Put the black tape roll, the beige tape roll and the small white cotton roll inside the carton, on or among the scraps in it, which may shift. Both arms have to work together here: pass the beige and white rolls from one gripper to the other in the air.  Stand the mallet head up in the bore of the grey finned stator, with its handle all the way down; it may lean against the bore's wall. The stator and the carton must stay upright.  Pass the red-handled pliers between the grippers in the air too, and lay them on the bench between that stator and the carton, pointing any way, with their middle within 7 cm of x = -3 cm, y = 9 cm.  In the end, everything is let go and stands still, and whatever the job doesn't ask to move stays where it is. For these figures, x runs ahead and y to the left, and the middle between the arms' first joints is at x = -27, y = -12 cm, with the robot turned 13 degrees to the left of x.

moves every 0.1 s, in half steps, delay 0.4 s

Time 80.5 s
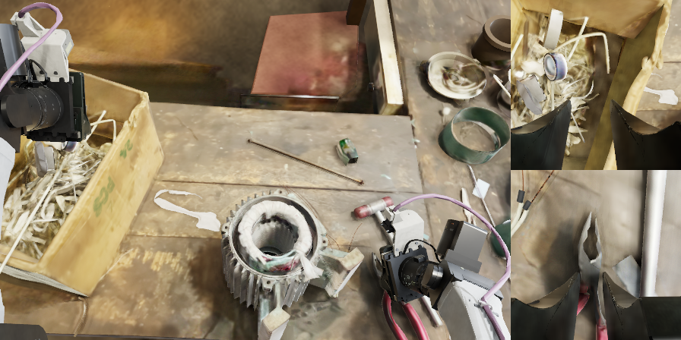C560 R571706305475585546594509534022 L433644351507575566600496495038

R495420579518518534490 L574478499503506459507
R499420579520516532490 L568488496500506464500
R496414583522516534490 L576494495496508462507
R494410589520516536490 L582494496495510460507
R494412585520514534490 L576494495496510462500
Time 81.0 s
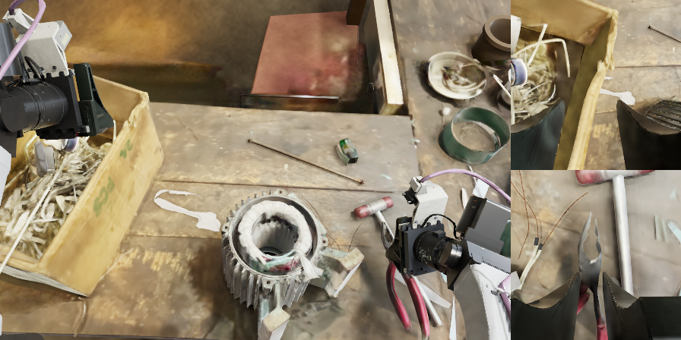C560 R573695317470577556595518525022 L442640350524568569596474492054

R488408588520514536490 L578496493494510462508
R485406590519512538490 L582496492493510461507
R484408586516512536490 L580494493492510463500
R476404585517510538490 L579498491490510463507
R466400587515508541490 L580498493489510461507
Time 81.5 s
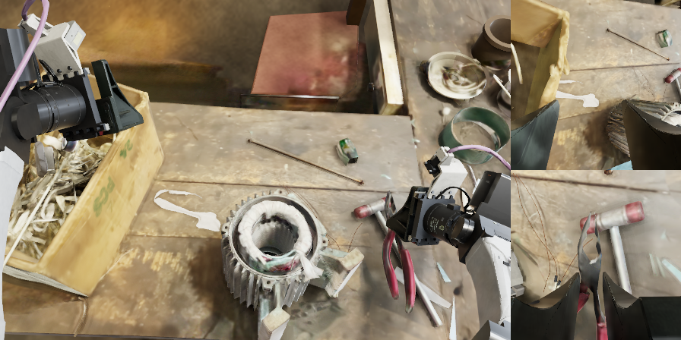C560 R573688330463568563592535516022 L454639350540562568588455488064

R461400581515504541490 L575500491488510463505
R455398578513504543490 L575500489486512463508
R449396577511504543490 L575498491486512463507
R448396573509502541490 L571500492484512464500
R441394565507502543490 L570502492482512464500
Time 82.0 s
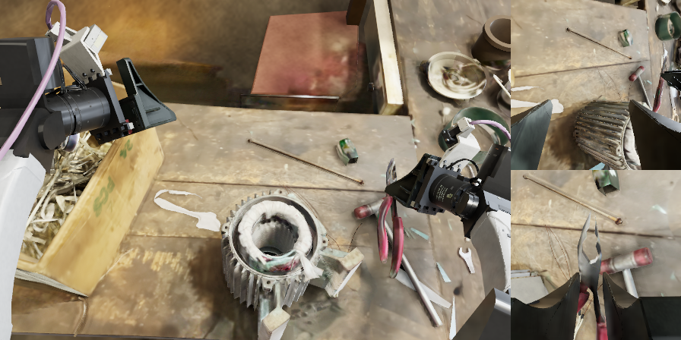C560 R572680344457557570585552510022 L467639351556552564577438484076

R437390562507502543490 L570506494479512462500
R436390556505500544490 L566510496478512464500
R427388547503500544490 L562512497474512465500
R424386539503500546490 L561514501474512465500
R423386533501500544490 L557520501472514467500
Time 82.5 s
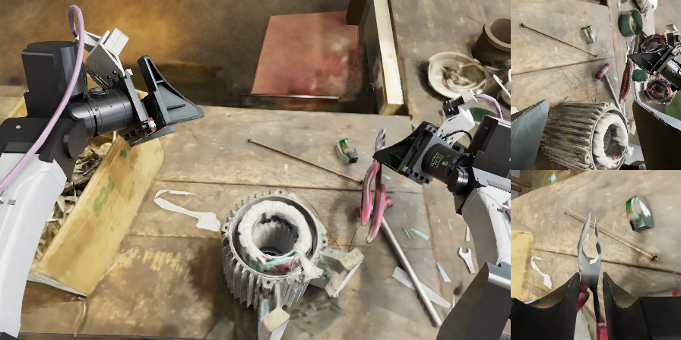C560 R565671357449546573572569507022 L478637351569541559561423481083

R420384524499500544490 L554520500470514467500
R420384518499502544490 L553518502470516467500
R423384511499502542490 L550514500470516467500
R421386499499504544490 L548514500468518468500
R422386487499506544490 L546514501466520468500
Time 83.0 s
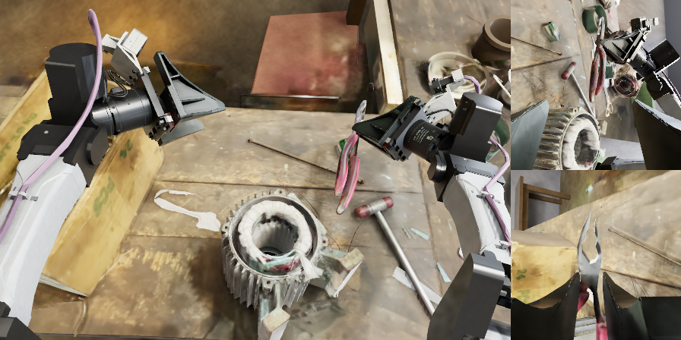C560 R552661365442534574554584504022 L488635351580528553543412481083

R427390478497508543490 L540514501468518472500
R428388470497508541490 L540514499466520472500
R436384471502508538490 L538514498467520476500
R444388472504508536490 L536516498467520478500
R455396475506508532490 L532518498470518481500
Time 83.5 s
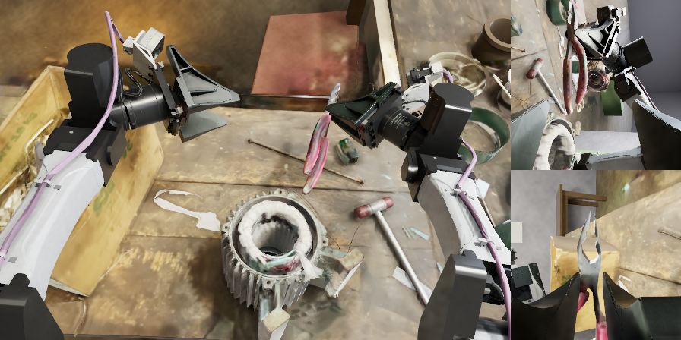C560 R538653368437522574533594500022 L496632353589514544524404483083

R472408481507506523490 L524522499472514487500
R476412483509506521490 L522526499473512491500
R478412484510506519490 L522526501477510493500
R476412481512504517490 L523524503481510494500
R476410481514504516490 L523524505481510494500
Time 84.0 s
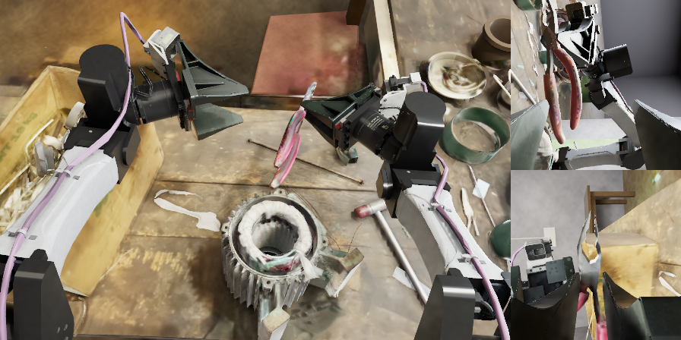C560 R526646364435515575515599494022 L501630352594504535508401489083

R478408481516504516490 L521526506483510494500
R480410482514504516490 L521522506483510494500
R480410480514504514490 L521522506483508496500
R484412482514504514490 L519522506483508496500
R488412483516504512490 L517522506488506497500
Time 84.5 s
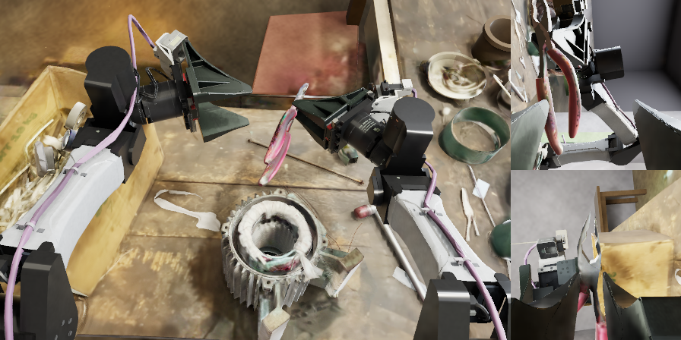C560 R523645364436512576508599491022 L503629352595501530503400494083

R492414485517504510490 L513522509488504499500
R496416486517504508490 L513522509490504499500
R494418487517502506490 L513522509490504499500
R494416485517502506490 L513522509490504499500
R494416485519502506490 L511518507492504501500
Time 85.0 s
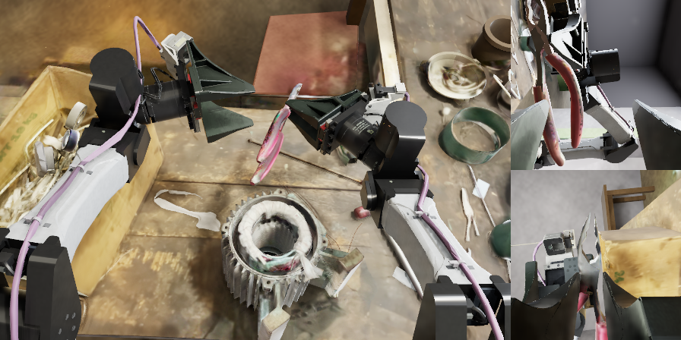C560 R520644363435510576503599490022 L504629351596500528500400497083

R496424486517502506490 L506506503
R497444492513502505490 L502496502
R500470500506502501490 L500492502
R501486506 L500494502
R501490506
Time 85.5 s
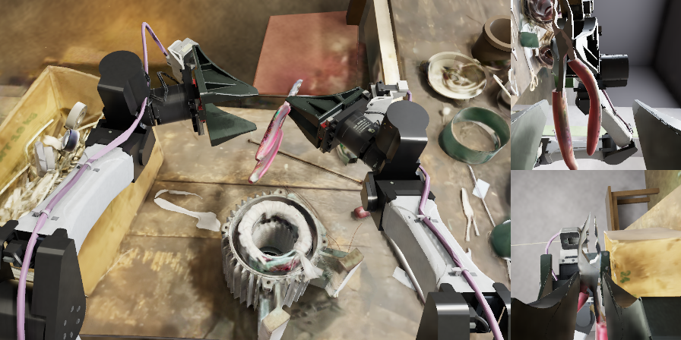C560 R519639361436506576501600494022 L505633352597501526500400503083

R500494504
hold
hold
hold
hold
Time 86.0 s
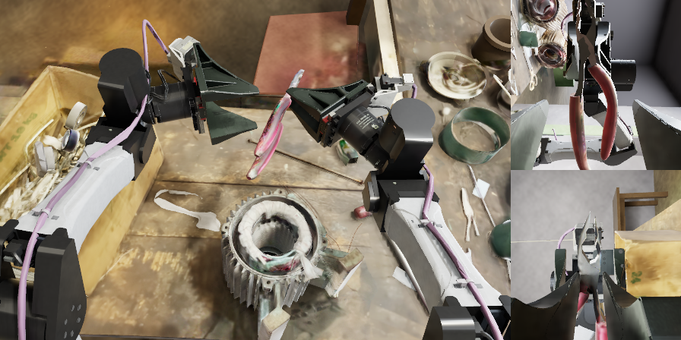C560 R519633361436502577500600498022 L505632352597501526500400502083

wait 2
L504500498502504500500
L509500495502508500500
L529500487500514500500
L546498478500518500500
L550498476500516500500
L542498479500510500500
L523500489
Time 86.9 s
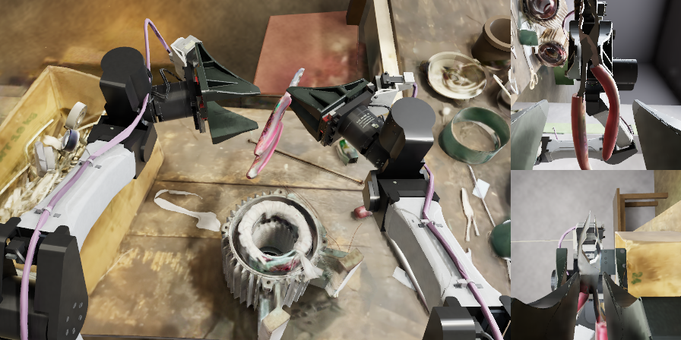C560 R519633361437501577500600498022 L506632352597501523500400502083

L508500499
L500500504
L500500504
L501500506500496500491
L501500506500496500491
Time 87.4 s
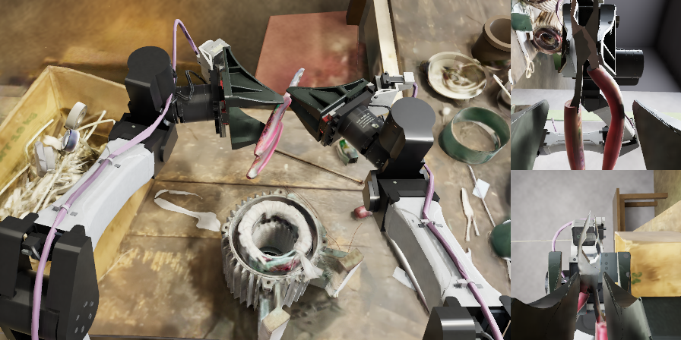C560 R519633361437502577500600498022 L515632348599501514501400502083

L500500504500498500481
L500500504500498500486
L500500504500498500478
L502504502500498500485
L502504502500498500460
L502504504500498500460
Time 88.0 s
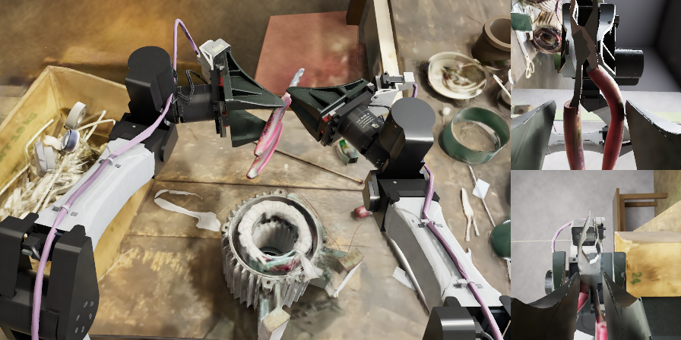C560 R519633361437502577501600498022 L515632348599501514501400502065

R519500494498498502524 L485504510500498500460
R537500486498498502524 L470504516
R542518479497496490520 L457518513503490508490
R547544474495496478500 L446520504508484515490
R535560474500492464500 L435526494515476524490
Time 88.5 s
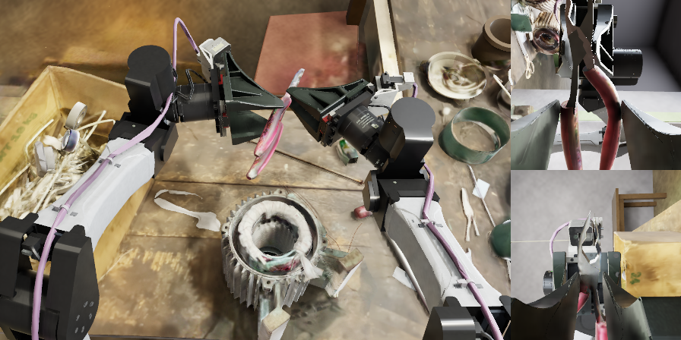C560 R519633361437502577501600498023 L515631348599501514501400501060

R525566473505490455500 L430522484528472531490
R513574472506484449500 L434512470538476534490
R505586471506478447500 L442490452547486537490
R506588469506474445500 L443478440549492537490
R510592469504472445500 L440480439547496539490
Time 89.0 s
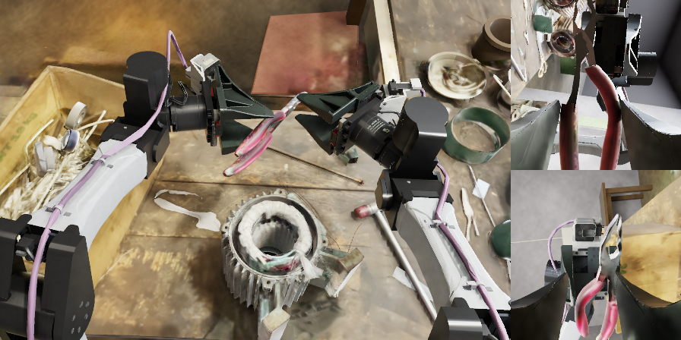C560 R524640359435513575508599490046 L509643350597514522512401512060

R517594470504470447500 L438486437543500539490
R521598471502470447500 L438492437539502540490
R529602470498468450494 L440494439539504540490
R537600469496468450494 L442496438537504540490
R547594472498468448495 L445498442533506540490
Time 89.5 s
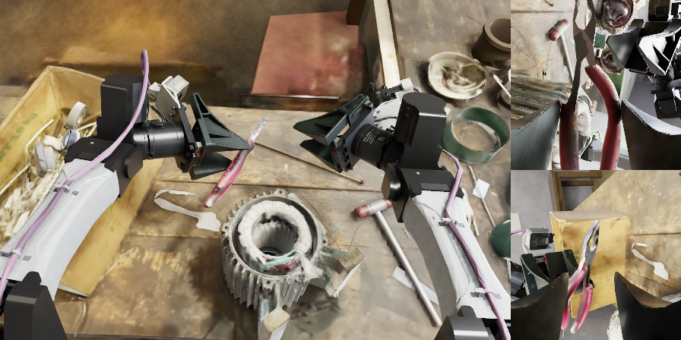C560 R525651353433536565537592488046 L498652341585538535539408505060

R557592475498470448500 L445504444531506539490
R568588478498470448500 L448512452529506539490
R574588477496470448500 L450520454525506539490
R580588478494470448500 L455528459523506540490
R584586478492470449500 L459534463521506542490
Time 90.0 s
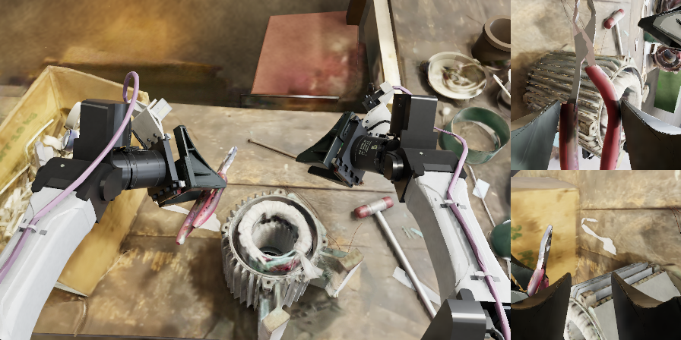C560 R529664346436558549563577491039 L487659329570559540566425495060

R586582478490470449500 L464540464519508542490
R588578477488468449500 L464546464517508540490
R590574477488468451500 L462550468517508540490
R592572477486468451500 L462552472517508540490
R570560476488474465500 L476526487515506528490
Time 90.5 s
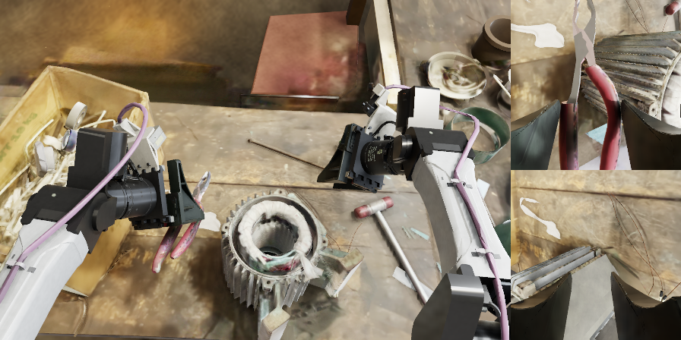C560 R540674342449578537584555500039 L476670321550575544585450488060

R568556476486474467500 L474528487513506527490
R569556472482472466500 L472536487515506528490
R561552475483476472500 L476532485513506523490
R561554473481476472500 L476540483511506523490
R561552471481474472500 L477542489513508523490
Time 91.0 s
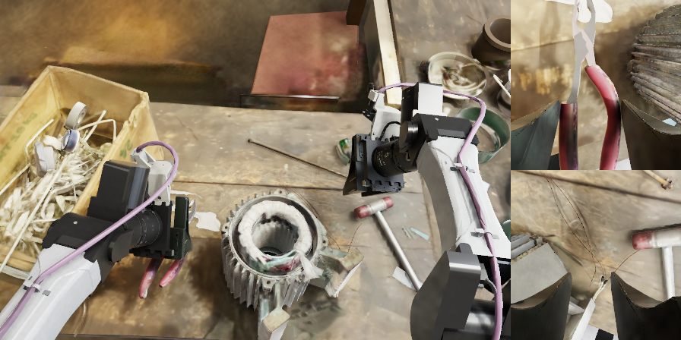C560 R554681341467590528594531512039 L470684314530585543595475481060

R559550471481476472500 L478544484511508523490
R563552470479474472500 L482546488508504515490
R561550469477474473500 L490540499509502507490
R559550469477474475500 L492538499506500503490
R545544471480480480500 L495534493
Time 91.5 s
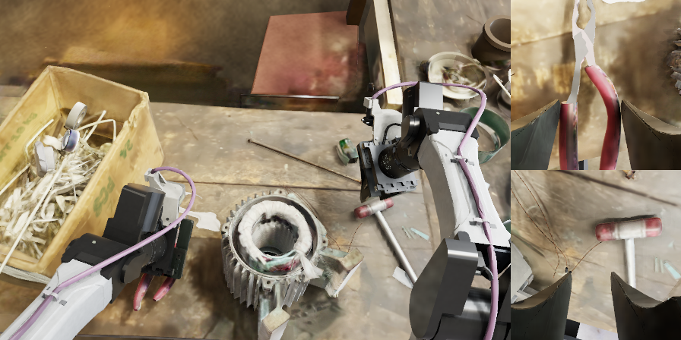C560 R563685340481596521596514523039 L465696310517588544597493475060

R533546472480484488500 L497526490
R525550473483488494500 L497518494
R519554474483492496500 L497516494
R517556472484494498500 L497514494
R514562464480494498500 L498512496
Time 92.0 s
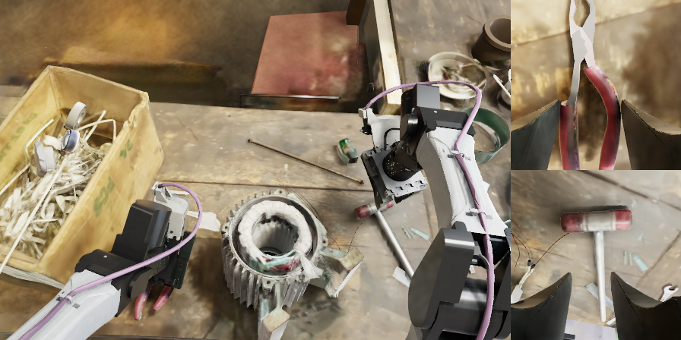C560 R571689339494599515594501534039 L464704310513587547596500473060

R511566460478494499500 L498512496
R511568460478494499500 L498512496
R511562460480494500500 L497512494
R509554461480494500500 L497512492
R509548461480494500500 L497512490
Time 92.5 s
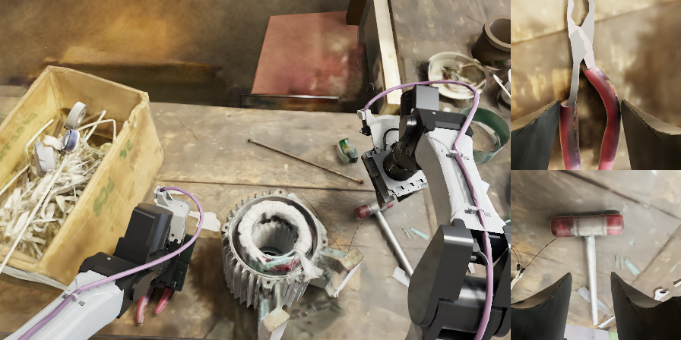C560 R572691340496599516593498536039 L464707309513587547596500473060

R509546461480496500500 L497512490
R507546461480496502500 L499512490
R507546461480496502500 L497512490
R506538469484496502500 L497512488
R504522479490498501500 L497512488
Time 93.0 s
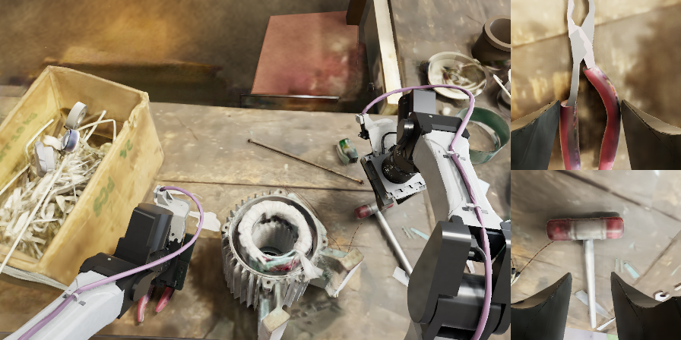C560 R573693340497599515593497537039 L464707310513587548596500473060

R501508490 L499512488
R499502494 L499512488
R500500496 L497512488
L497512488
L499512488
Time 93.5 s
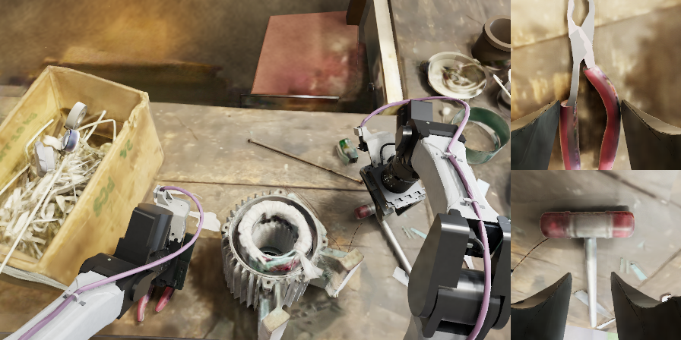C560 R574699336496600508592501538039 L464707310513587548596500473060

L499512488
R500512498 L497512488
R499524494 L497512488
R499542492 L497512488
R500552498 L499512488
R500550500 L499512488
R500546500 L497512488
R500526502 L497512488
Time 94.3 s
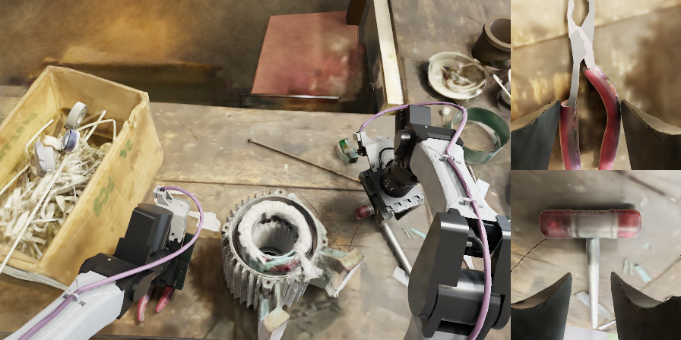C560 R574702334496600506592501538039 L464707310513587548596500473060

R500512504 L497512488
R500506504 L499512488
R500506504 L499512488
R500506504 L497512488
R500506504 L497512488
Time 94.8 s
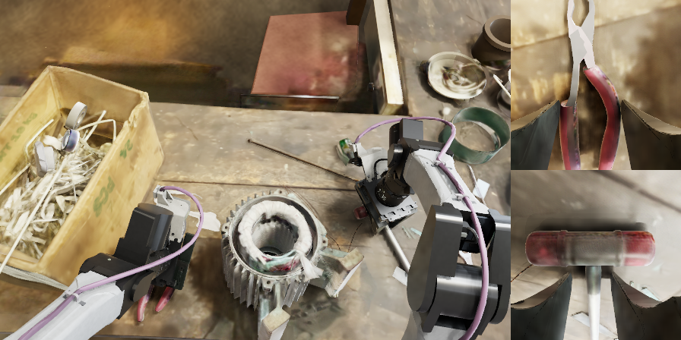C560 R574710333496600506592502538039 L464707310513587548596500473060

R500508504502500500489 L499512488
R500508504502500500489 L499512488
R496508502500500500484 L497512488
R492508499500500502490 L499512488
R492508499500500502486 L499512488
R492508499498500504491 L497512488
R494508497498500504485 L497512488
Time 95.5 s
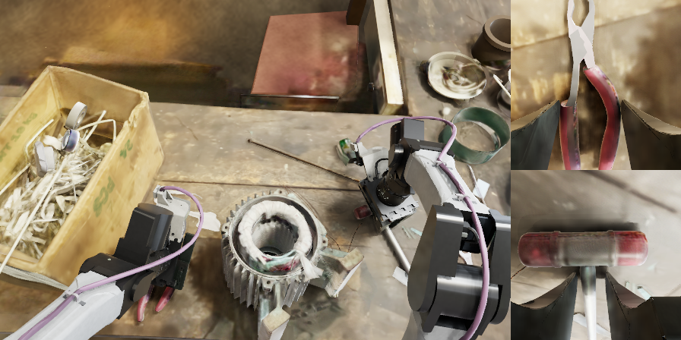C560 R575710334498600507593500538026 L464707310513587548596500473060

R494508497498500504487 L499512488
R492488497498500504488 L499512488
R492466497498500504488 L497512488
R488438503504500504490 L499512488
R486410514510498503490 L499512488
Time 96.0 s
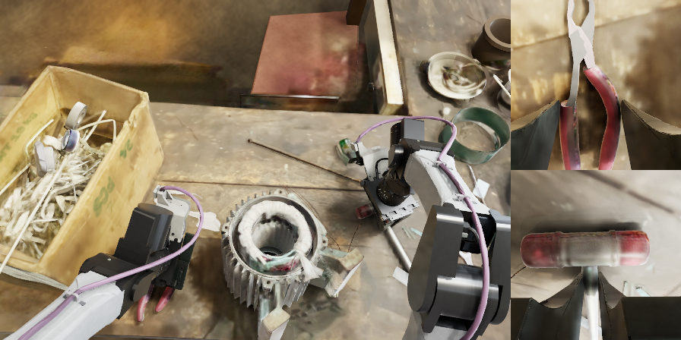C560 R575710334498600507593499538014 L464707310513587548596500473060

R488388532522498501490 L497512488
R483366546536498502490 L497512488
R476354551547496503490 L499512488
R467348548551496504490 L499512488
R470376540541496503490 L497512488
